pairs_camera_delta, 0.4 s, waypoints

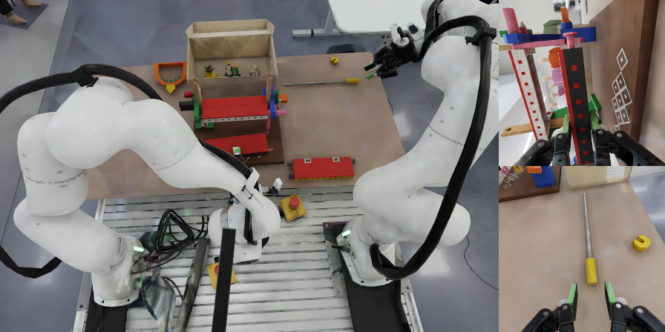R 460 -363 1145, -75 33 58, -2 -88 47, 42. L -39 -39 959, -11 -85 51, 2 51 86, 26. Camera 939, -1 -43 -90

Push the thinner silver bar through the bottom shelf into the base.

R: position x=+7 y=+1 z=+6 rotation rx=+2.2 ry=-1.5 rz=+0.0 grip=-1 | L: position x=+0 y=+0 z=+0 rotation rx=+0.0 ry=+0.1 rz=+0.0 grip=-26
